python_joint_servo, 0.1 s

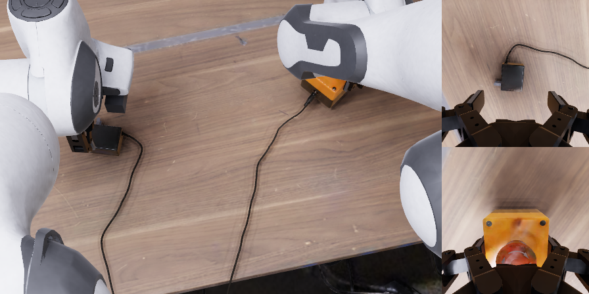R joints 13 30 -12 -115 11 144 4, 605 -242 63, 0 0 -100, -83 -56 0, 69. L joints -4 20 -3 -120 2 140 53, 576 179 113, -1 0 -100, -96 28 1, 85. Camera 114 67 1046, 37 -8 -93, -21 -98 0
right.servo_j([0.223, 0.524, -0.212, -2.003, 0.185, 2.505, 0.078])
right.gripper.move(0.069)
left.servo_j([-0.068, 0.353, -0.054, -2.101, 0.033, 2.445, 0.923])
left.gripper.move(0.085)

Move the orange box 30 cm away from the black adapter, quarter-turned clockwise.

right.servo_j([0.228, 0.538, -0.218, -1.997, 0.196, 2.510, 0.103])
right.gripper.move(0.029)
left.servo_j([-0.070, 0.375, -0.053, -2.097, 0.036, 2.471, 0.930])
